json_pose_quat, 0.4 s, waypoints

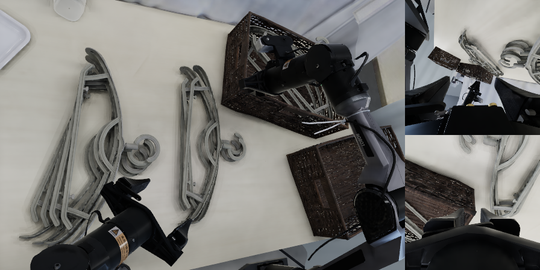R 451 -228 158, 19 -3 -98, -17 98 -6, 26. L 188 19 166, 37 -77 -52, 74 58 -35, 100. Camera 162 206 684, 26 -45 -85, -8 -89 45
{"right": {"position": [0.451, -0.228, 0.158], "rotation": [0.093, -0.089, 0.992, -0.022], "gripper": 0.026}, "left": {"position": [0.188, 0.019, 0.166], "rotation": [0.352, 0.302, 0.817, -0.342], "gripper": 0.100}}

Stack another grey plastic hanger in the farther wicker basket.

{"right": {"position": [0.348, -0.156, 0.078], "rotation": [0.001, 0.075, 0.997, 0.033]}, "left": {"position": [0.187, 0.019, 0.166]}}
